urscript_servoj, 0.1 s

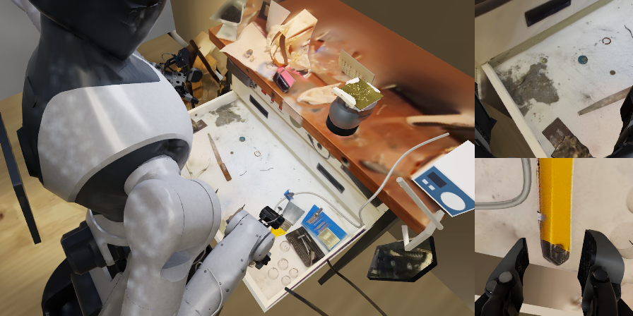R joints -124 -62 91 -135 -71 4 79, 174 -265 31, 16 5 -99, 27 -96 0, 49. L joints 39 7 11 -120 31 1 32, 327 293 195, 76 -55 -34, -59 -81 0, 120. Camera -25 -457 933, 32 47 -82, 83 -56 0
servoj([-2.1642, -1.0846, 1.5875, -2.3515, -1.2369, 0.0784, 1.3797]) # right
rq_move(152) # right
servoj([0.6732, 0.1162, 0.1872, -2.0921, 0.5449, 0.0181, 0.5659]) # left
rq_move(1) # left

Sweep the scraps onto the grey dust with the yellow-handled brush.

servoj([-2.1619, -1.0793, 1.5744, -2.3293, -1.2419, 0.0800, 1.3575]) # right
rq_move(153) # right
rq_move(0) # left
